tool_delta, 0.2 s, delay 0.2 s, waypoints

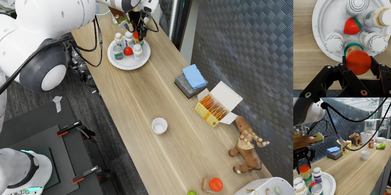R -40 711 682, 1 100 0, -44 1 90, 51. Camera 813, 0 90 44, 100 0 0

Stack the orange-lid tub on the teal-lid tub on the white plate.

R500500500500501500526
